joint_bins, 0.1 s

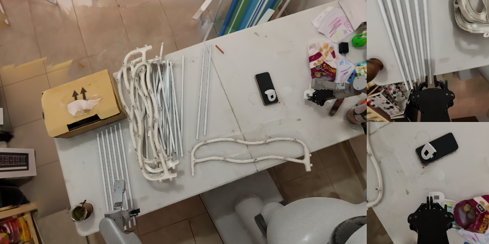R joints 5 68 -18 -77 15 20 61, 382 -452 75, 24 33 -91, 80 -60 0, 2. L joints -3 66 10 -75 0 60 -65, 312 556 65, 0 0 -100, -29 -96 0, 19. Camera 366 258 1231, 17 -9 -98, -46 -89 0

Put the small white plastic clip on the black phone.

140 117 123 128 124 141 125 0 128 128 128 128 128 128 128 65
